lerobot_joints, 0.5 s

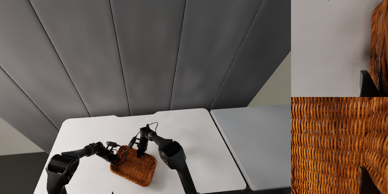R joints 28 132 -92 16 64 -44, 326 -43 43, -24 20 -95, 85 -42 -31, 24. L joints -17 110 -55 -33 33 34, 299 129 42, 0 -35 -94, -40 -86 32, 25. Camera -62 -65 1009, 70 -4 -71, -6 -100 -1
{"right_j1.pos": 28.2, "right_j2.pos": 132.4, "right_j3.pos": -92.4, "right_j4.pos": 16.4, "right_j5.pos": 63.6, "right_j6.pos": -43.6, "right_grip.pos": 24, "left_j1.pos": -17.0, "left_j2.pos": 109.7, "left_j3.pos": -54.9, "left_j4.pos": -32.8, "left_j5.pos": 32.6, "left_j6.pos": 34.1, "left_grip.pos": 25}

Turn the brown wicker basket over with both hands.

{"right_j1.pos": 28.0, "right_j2.pos": 131.7, "right_j3.pos": -92.0, "right_j4.pos": 16.8, "right_j5.pos": 63.1, "right_j6.pos": -43.2, "right_grip.pos": 2, "left_j1.pos": -16.9, "left_j2.pos": 109.5, "left_j3.pos": -56.1, "left_j4.pos": -32.3, "left_j5.pos": 33.3, "left_j6.pos": 34.4, "left_grip.pos": 0}
